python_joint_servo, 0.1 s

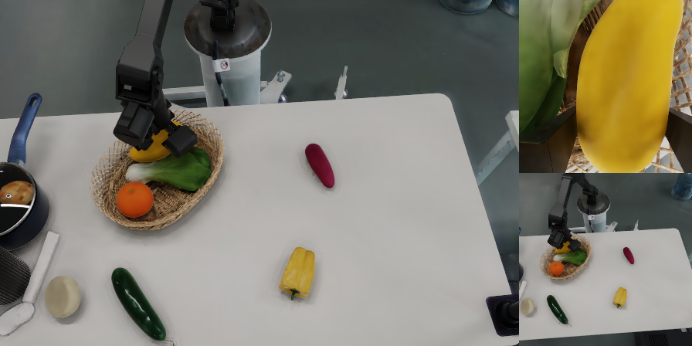R joints -16 125 99 -67 0 27, 393 -113 42, -4 1 -100, -69 -73 2, 60. Camera 962 103 964, -46 0 -89, 0 100 0
arm.servo_j([-0.283, 2.175, 1.735, -1.164, -0.001, 0.477])
arm.gripper.move(0.060)

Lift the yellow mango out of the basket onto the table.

arm.gripper.move(0.052)
